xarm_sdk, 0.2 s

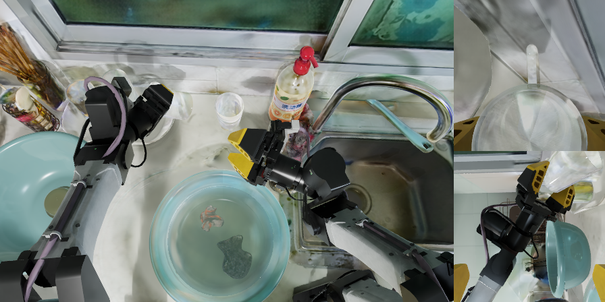R 348 -85 206, 68 74 -1, -2 0 -100, 93. L 534 42 149, 66 -55 -51, 9 -62 78, 64. Camera 140 0 754, 35 -12 -93, -29 -96 1
right.set_servo_cartesian([347.8, -85.1, 205.9, -90.7, 1.0, -42.6])
right.set_gripper_position(839)
left.set_servo_cartesian([533.7, 41.9, 148.8, 123.2, -20.7, 36.8])
left.set_gripper_position(578)

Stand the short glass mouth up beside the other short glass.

right.set_servo_cartesian([347.8, -85.3, 205.9, -90.7, 1.0, -42.6])
right.set_gripper_position(850)
left.set_servo_cartesian([483.9, 29.3, 191.4, 104.9, -6.8, 32.7])
left.set_gripper_position(204)
